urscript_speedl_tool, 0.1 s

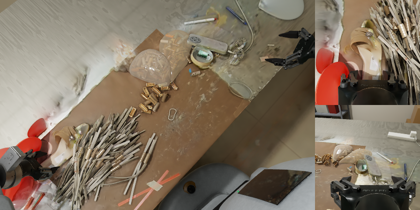R 364 810 456, -68 61 41, 53 2 85, 102. L -361 990 121, 26 92 29, 73 0 -68, 66. Camera 1018, 0 95 31, 100 0 0

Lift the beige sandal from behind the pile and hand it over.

speedl(in_tool([0.022, -0.098, 0.050, 0.02, -0.12, -0.04]), a=5) # right
rq_move(13) # right
speedl(in_tool([-0.001, 0.004, 0.016, 0.00, 0.01, 0.07]), a=5) # left
rq_move(190) # left
